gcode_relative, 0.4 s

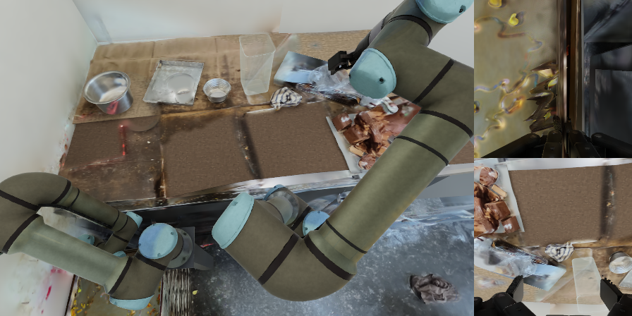R 369 -335 848, 47 -1 -88, 1 100 -1, 88. L 14 601 54, -5 -3 -100, 100 5 -5, 5. Camera -133 1 1321, 46 -1 -89, -6 -100 -2

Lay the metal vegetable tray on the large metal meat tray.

T2 G91 G1 X-0.7 Y-1.2 Z20.2 A0.0 B0.0 C0.0 S39.6
